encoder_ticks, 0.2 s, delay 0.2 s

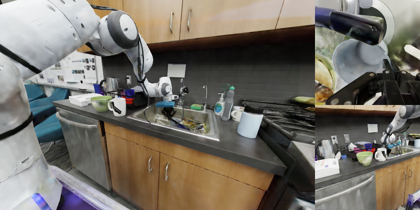R joints -10 50 -7 -87 -5 142 -6, 695 -216 77, 4 -17 -98, 7 98 -17, 6. Camera -47 -371 422, 90 32 -28, 35 -94 3
1937,2612,1974,1059,1992,3658,1976,6

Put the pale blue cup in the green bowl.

1895,2547,2018,962,1971,3771,1836,0
